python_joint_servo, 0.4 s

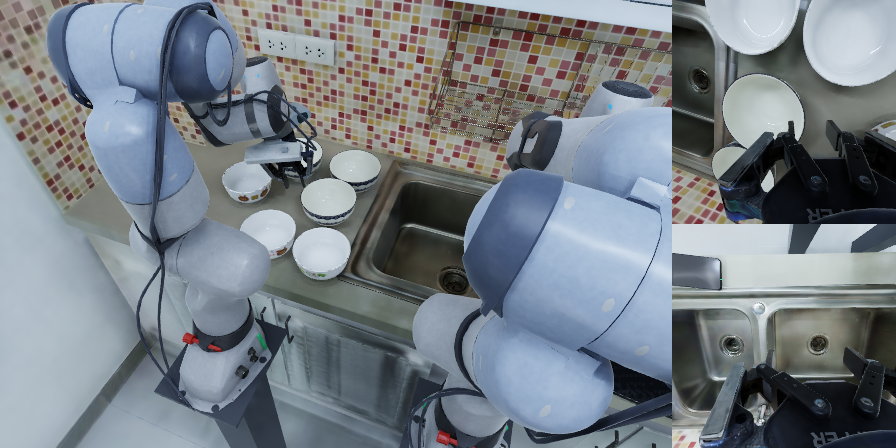R joints -2 -33 -10 -157 -7 125 -7, 342 -320 221, 0 0 -100, 0 100 0, 88. L joints -4 -8 13 -153 -16 146 7, 418 286 123, 6 -18 -98, -25 95 -19, 45. Camera -364 -148 903, 64 26 -73, 37 -93 -1
right.servo_j([-0.031, -0.585, -0.173, -2.749, -0.115, 2.182, -0.114])
right.gripper.move(0.088)
left.servo_j([-0.074, -0.148, 0.226, -2.671, -0.286, 2.549, 0.128])
left.gripper.move(0.045)

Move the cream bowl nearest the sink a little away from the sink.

right.servo_j([-0.031, -0.583, -0.173, -2.747, -0.115, 2.179, -0.114])
left.servo_j([-0.086, -0.101, 0.234, -2.642, -0.340, 2.558, 0.174])
